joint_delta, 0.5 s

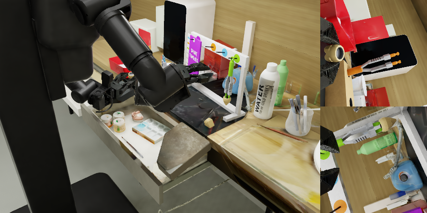R joints -18 -54 73 -111 139 47 71, 458 -253 204, 97 -22 -5, 22 90 37, 29. L joints 4 25 -62 -79 -4 -25 89, 321 175 58, 93 36 11, 37 -90 -21, 33. Camera -380 -1075 737, 49 70 -52, 81 -58 -1

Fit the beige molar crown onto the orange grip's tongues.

R533522545482379673323501 L567493586489310654509467
